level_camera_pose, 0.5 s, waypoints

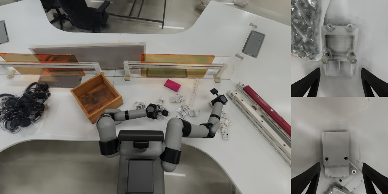R 621 1173 593, 10 96 26, 88 -21 43, 61. L 97 1204 490, 9 100 -3, -30 -1 -95, 60. Camera 1229, 2 88 48, 100 -2 0
R655793398510596526588479543061 L524801373509600497470499405060

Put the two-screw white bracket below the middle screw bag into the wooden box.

R654802398508596528590481538061 L525803373510599496470499405060
